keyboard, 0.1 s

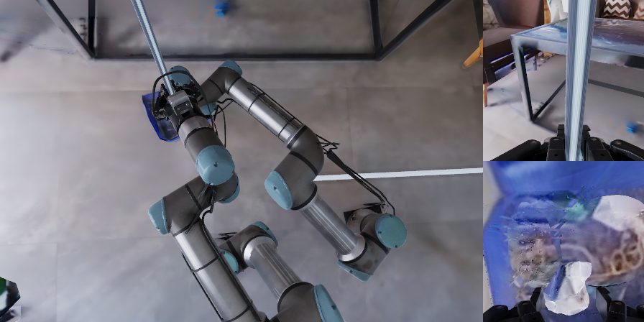R -175 1356 389, -24 97 -10, 35 -1 -94, 64. L -107 863 310, -40 53 75, 88 -1 48, 20. Camera 1384, 9 99 14, 100 -9 0

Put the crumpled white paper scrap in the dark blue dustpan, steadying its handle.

R> d3 r17 w1 x1 L> f1 z40
